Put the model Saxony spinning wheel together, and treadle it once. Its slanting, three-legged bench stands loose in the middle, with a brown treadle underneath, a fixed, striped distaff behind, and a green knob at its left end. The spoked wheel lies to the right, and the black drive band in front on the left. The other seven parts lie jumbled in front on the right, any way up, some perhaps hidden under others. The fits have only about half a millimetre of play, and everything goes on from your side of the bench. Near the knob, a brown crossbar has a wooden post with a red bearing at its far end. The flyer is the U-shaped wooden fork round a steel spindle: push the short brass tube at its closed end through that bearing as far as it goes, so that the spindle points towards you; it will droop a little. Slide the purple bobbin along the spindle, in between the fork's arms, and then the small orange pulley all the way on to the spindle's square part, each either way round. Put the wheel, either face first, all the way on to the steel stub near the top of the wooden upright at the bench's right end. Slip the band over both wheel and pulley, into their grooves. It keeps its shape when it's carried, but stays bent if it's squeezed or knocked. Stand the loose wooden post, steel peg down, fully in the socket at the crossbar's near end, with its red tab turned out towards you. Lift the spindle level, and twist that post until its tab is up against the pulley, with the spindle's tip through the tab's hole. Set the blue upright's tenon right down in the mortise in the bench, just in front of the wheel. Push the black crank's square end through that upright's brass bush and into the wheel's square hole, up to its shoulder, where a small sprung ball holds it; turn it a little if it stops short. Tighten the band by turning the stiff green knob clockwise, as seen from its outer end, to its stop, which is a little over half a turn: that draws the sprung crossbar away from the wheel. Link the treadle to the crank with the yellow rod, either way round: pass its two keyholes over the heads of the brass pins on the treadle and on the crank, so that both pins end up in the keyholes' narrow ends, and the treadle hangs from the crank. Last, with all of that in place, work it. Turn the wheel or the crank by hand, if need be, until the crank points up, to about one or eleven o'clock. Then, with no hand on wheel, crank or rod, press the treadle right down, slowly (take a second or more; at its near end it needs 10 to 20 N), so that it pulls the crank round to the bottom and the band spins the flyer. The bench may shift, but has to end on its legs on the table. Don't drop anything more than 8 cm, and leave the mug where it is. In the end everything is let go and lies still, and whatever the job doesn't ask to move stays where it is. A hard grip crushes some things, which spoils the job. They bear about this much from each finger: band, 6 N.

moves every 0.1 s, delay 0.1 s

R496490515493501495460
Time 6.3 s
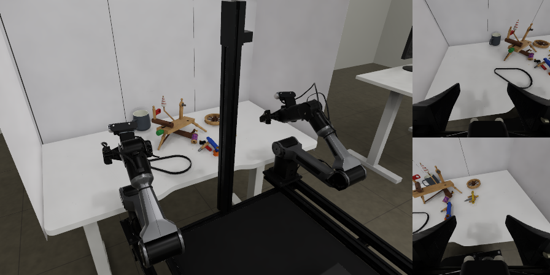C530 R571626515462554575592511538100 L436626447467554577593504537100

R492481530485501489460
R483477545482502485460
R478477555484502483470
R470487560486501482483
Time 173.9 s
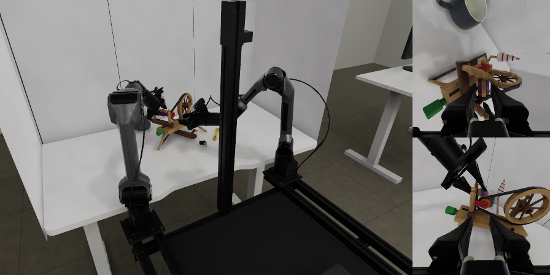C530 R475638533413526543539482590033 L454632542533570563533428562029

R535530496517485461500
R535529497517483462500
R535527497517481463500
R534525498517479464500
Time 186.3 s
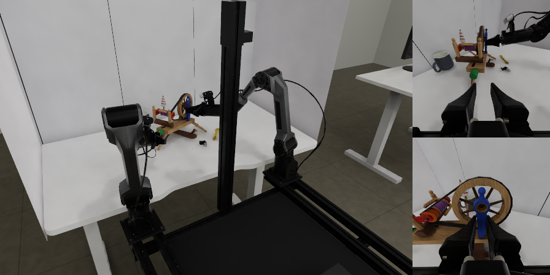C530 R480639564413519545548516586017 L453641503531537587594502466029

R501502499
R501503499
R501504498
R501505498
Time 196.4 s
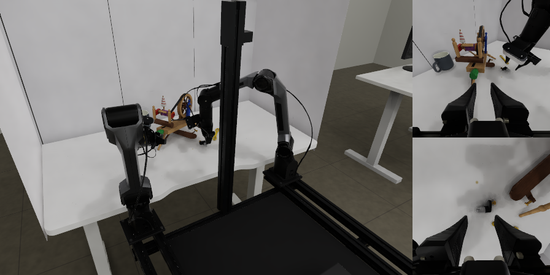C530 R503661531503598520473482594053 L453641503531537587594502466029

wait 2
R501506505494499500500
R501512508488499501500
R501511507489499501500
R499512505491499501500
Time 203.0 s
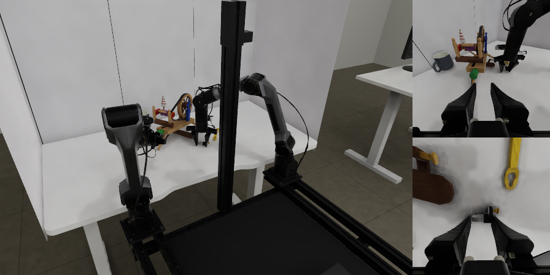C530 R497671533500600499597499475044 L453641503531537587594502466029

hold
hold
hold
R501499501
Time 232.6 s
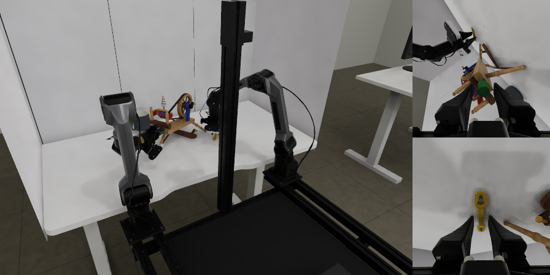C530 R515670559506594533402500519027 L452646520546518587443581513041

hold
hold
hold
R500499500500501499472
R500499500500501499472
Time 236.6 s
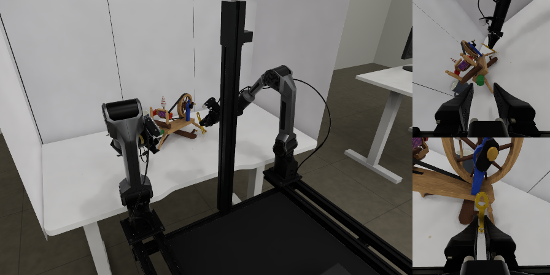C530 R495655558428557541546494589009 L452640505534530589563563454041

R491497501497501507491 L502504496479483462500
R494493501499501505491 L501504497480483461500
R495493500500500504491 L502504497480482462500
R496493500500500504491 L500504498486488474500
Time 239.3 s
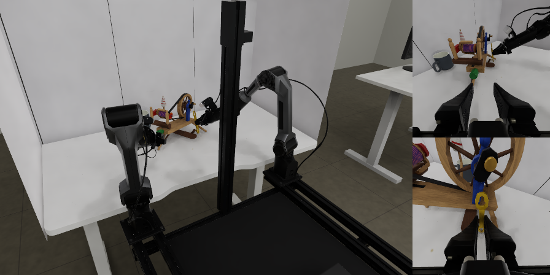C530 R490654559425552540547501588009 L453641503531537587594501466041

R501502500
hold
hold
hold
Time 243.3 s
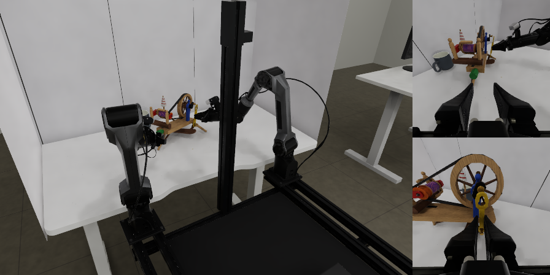C530 R489646561414524544547510587009 L453641503531537587594501466041

R500484500501499505491
R500486500501499504491
R500487500502499504491
R500488500502499503491
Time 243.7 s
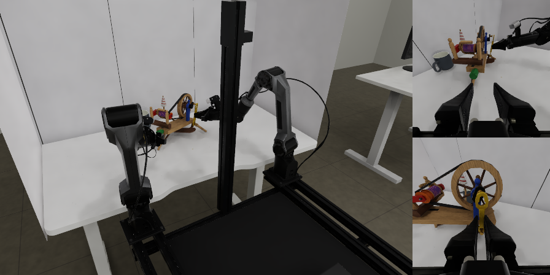C530 R489644561413523544547512587009 L453641503531537587594501466041

R500489500502500503491
R500491500
R500494500
R500498500
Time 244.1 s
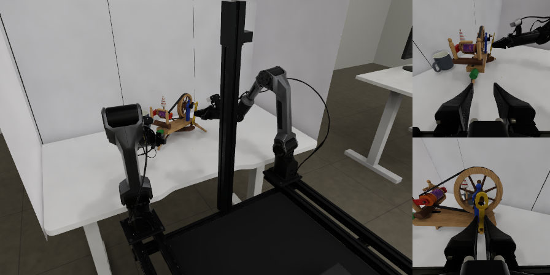C530 R489642561412521544546512588009 L453641503531537587594501466041

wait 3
R500500501499500499491
R499499501497499497491
R499499501498499497491
R500501502499500497491
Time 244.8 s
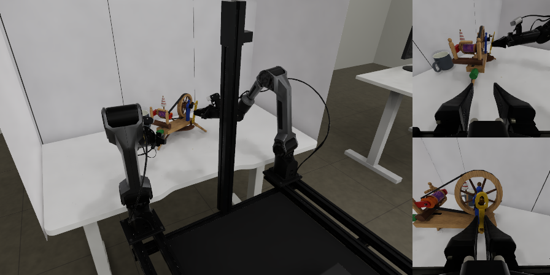C530 R489641561412520543546513588009 L453641503531537587594501466041

R501503501
R501503501
R501503501
R501503501
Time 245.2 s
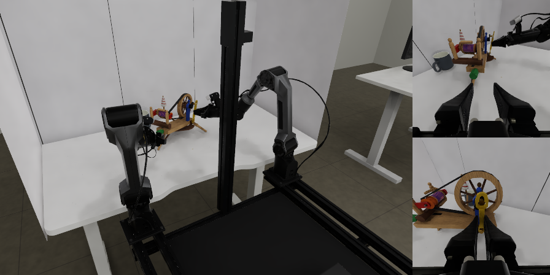C530 R489640561412521543546513588009 L453641503531537587594501466041

hold
hold
hold
R499500500499499499491
R497500500498499497491
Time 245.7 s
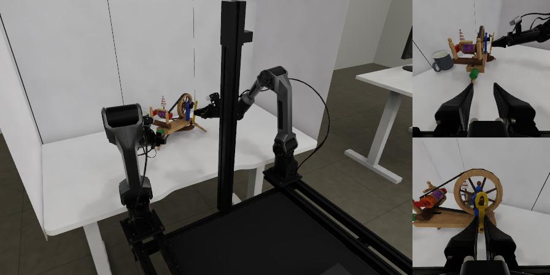C530 R489641561413523543546512588009 L453641503531537587594501466041

R497500500498499496491
R498500500498499496491
R498501500498499496491
R498501500498500495491
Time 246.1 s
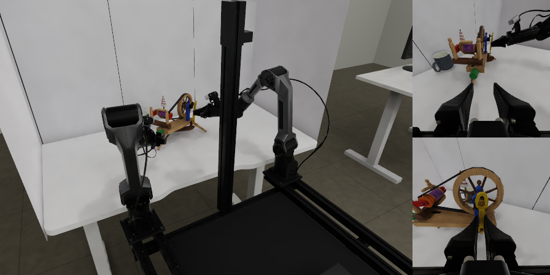C530 R488641562413527542546512588009 L453641503531537587594501466041

R498501500498500497491
hold
hold
hold
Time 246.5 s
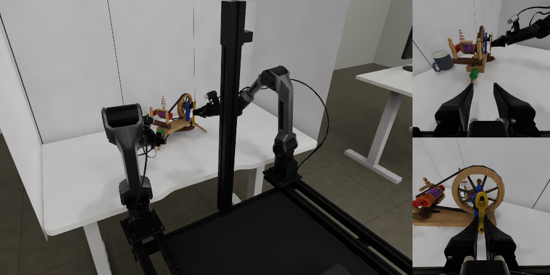C530 R488641562414531541546512588009 L453641503531537587594501466041

hold
R499500499499500498491
R499501500498501497491
R500502500498501496491
R500503500498501496491
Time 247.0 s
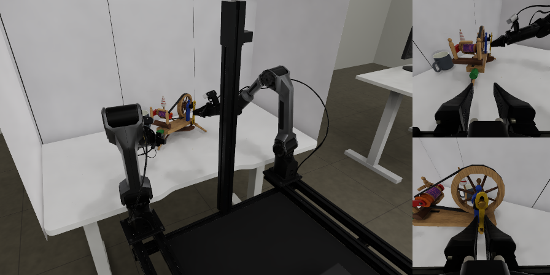C530 R488642562415533541547512588009 L453641503531537587594501466041

R500505500499501496491
R501506500499500496491
R501507500499500496491
R501508500499500496491
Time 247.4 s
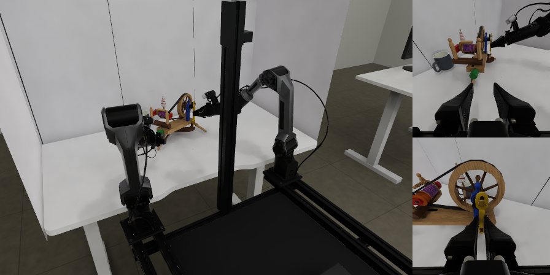C530 R488643562417537541548511587009 L453641503531537587594501466041

R501506500
R501505500
R501504500
R501503500
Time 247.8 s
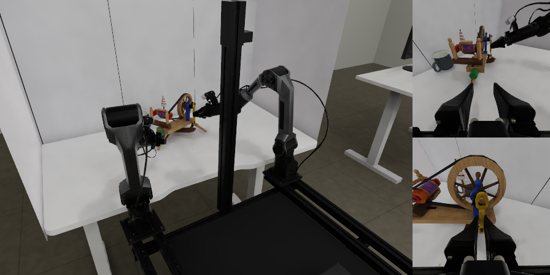C530 R488644562418539541548510587009 L453641503531537587594501466041

R501503500
R501503500
R501503500
R501503500
R501502500
R500502500
R500502500
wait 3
R500501500500500500515
R500501500500500500515
R500501500500500500512
hold
hold
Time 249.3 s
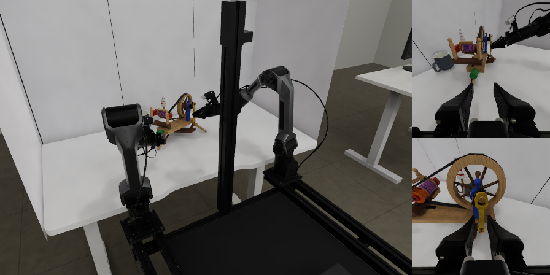C530 R488644562418540541548510587023 L453641503531537587594501466041

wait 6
R510496494500500499500
R520492489
R518497483499500493500
R511502480498500488500
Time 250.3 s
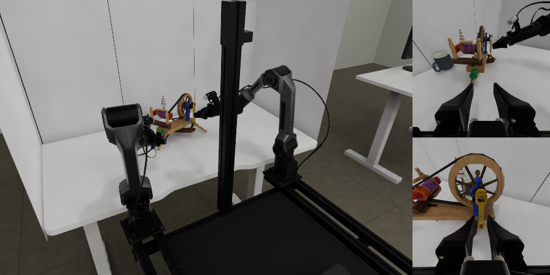C530 R491643560418540541549510587023 L453641503531537587594501466041

R503509481499501481495
R498513481500501477495
R493512485503503473490
R489510489505505471490
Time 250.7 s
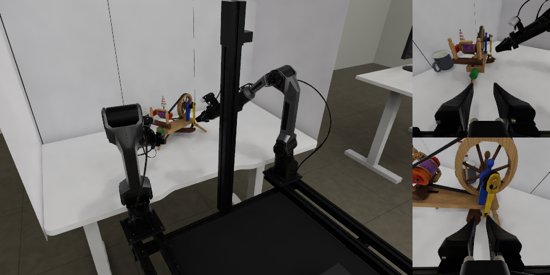C530 R492648554429557540550501587017 L453641503531537587594501466041

R488508491506507471492
R490510493506509471495
R493511497506510475495
R495511500506511480500
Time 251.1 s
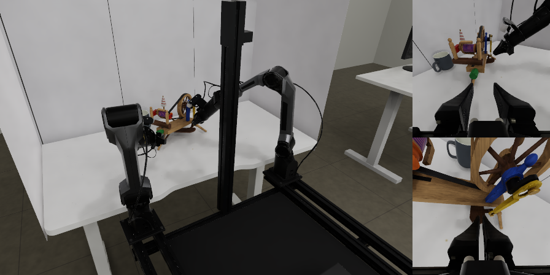C530 R487650550451573547551480584002 L453641503531537587594501466041

R496514506504508488500
R496515510503506493500
R497510509502503497500
R499503506
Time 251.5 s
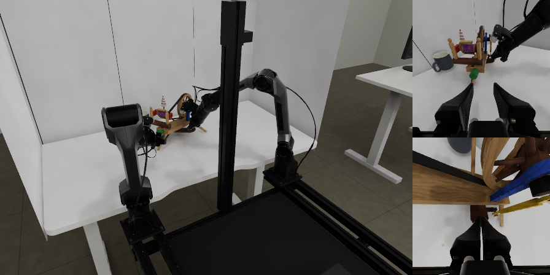C530 R485656551465578553553470579000 L453641503531537587594501466041

R501498505
R501496504
R501496504
R501496504
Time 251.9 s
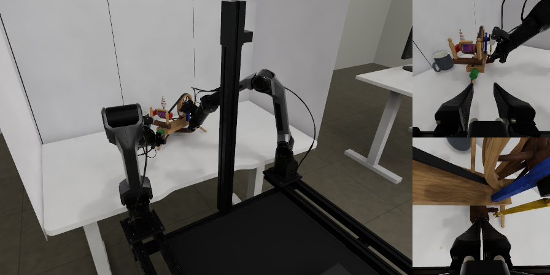C530 R485657551466578553553470579000 L453641503531537587594501466041

R501496503
R501498502
hold
hold
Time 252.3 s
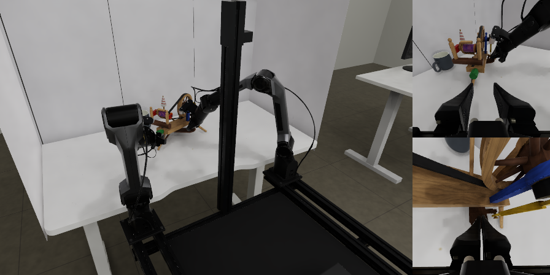C530 R484656552466577554554469578000 L453641503531537587594501466041

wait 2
R501502500
R501504500
R501506500499500499500
R503509499
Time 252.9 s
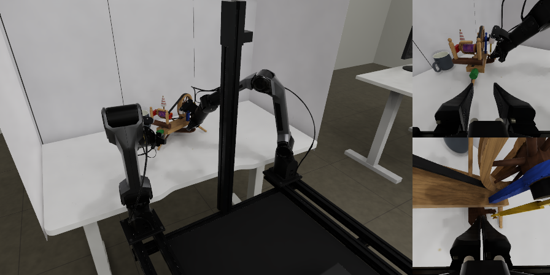C530 R484656552466577554554468578000 L453641503531537587594501466041

R504512499498500497500
R504514498498500497500
R505517498498500497500
R505518498498500497500
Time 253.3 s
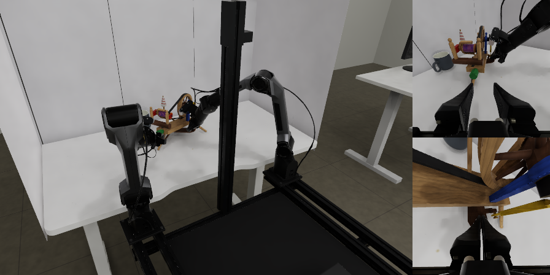C530 R485658553468577554554468578000 L453641503531537587594501466041

R506519498498500497500
R506520497498500497500
R507523496497500496500
R509526496496500495500
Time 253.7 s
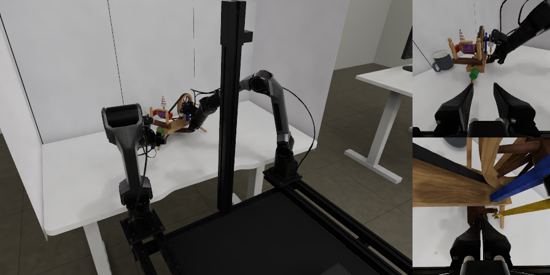C530 R485659553468577555554468578000 L453641503531537587594501466041

R510527495496500495500
R510528495496500494500
R511530494496500494500
R512531494496500493500
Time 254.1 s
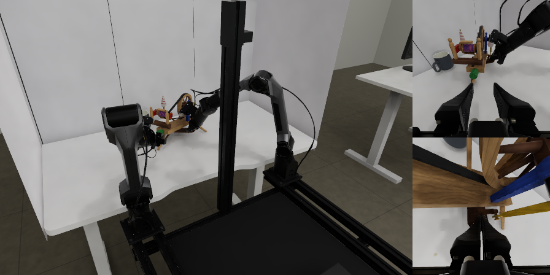C530 R484660553467577555554468578000 L453641503531537587594501466041

R513533494495501493500
R514534493495501492500
R515536493495501492500
R516538493494501492500
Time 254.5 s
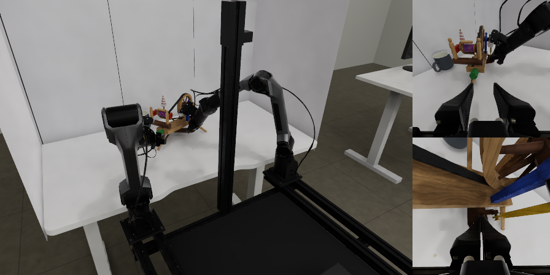C530 R484660553467577555554468578000 L453641503531537587594501466041

R516539493494501491500
R517541492494501491500
R519543492494501490500
R519544492494501490500
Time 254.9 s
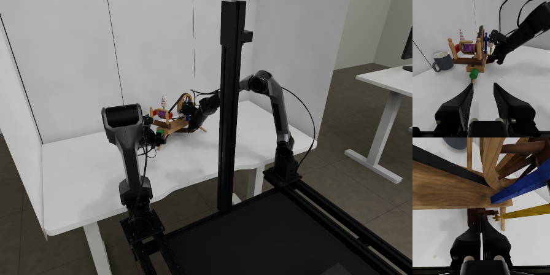C530 R484660554466576555554468578000 L453641503531537587594501466041

R520545491493501490500
R520546491493502490500
R521547491493502489500
R522548491493502489500
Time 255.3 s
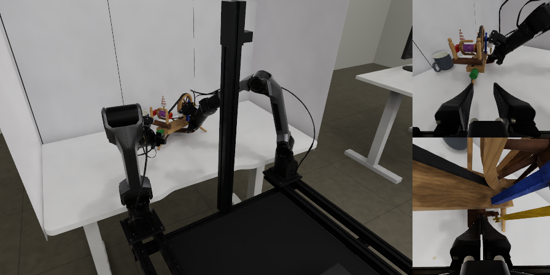C530 R483660554466576555554468578000 L453641503531537587594501466041

R522549490493502488500
R523551490492502488500
R524552490492502488500
R524553489492502488500
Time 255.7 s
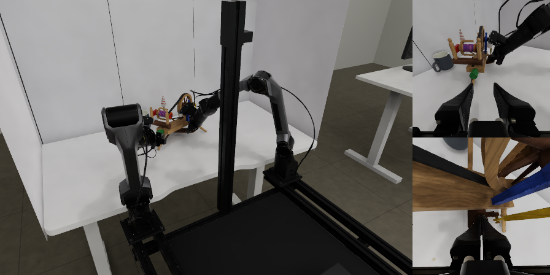C530 R483660554465576555554468578000 L453641503531537587594501466041

R525555489492502487500
R526554489492502487500
R525550488492502488500
R525545488493502489500
